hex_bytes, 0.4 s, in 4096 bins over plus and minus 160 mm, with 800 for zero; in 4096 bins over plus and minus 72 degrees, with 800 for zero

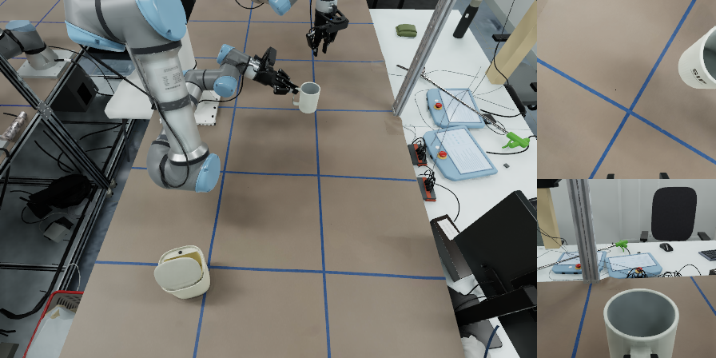R 97 789 968, 88 46 -9, -11 1 -99, 19. L 204 721 1120, 1 100 0, -89 1 -45, 42. Camera 1020, -1 83 56, 100 1 0

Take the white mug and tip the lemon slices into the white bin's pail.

8965F19599ED81A704FF380080080080080080084C
